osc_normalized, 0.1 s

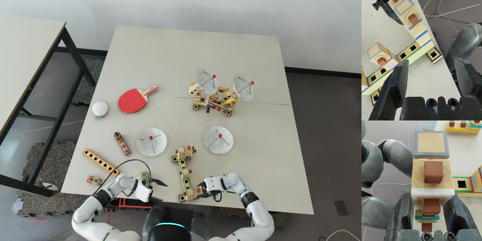R 222 -89 105, -23 83 -51, 96 27 0, 31. L 205 61 130, -11 -89 -44, -92 26 -30, 57. Camera 65 -12 1050, 47 2 -88, 6 -100 1

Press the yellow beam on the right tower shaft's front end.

[0.000, 0.000, 0.000, 0.000, 0.000, 0.000, 1.00, 0.009, 0.032, -0.009, 0.077, -0.048, -0.059, -0.36]
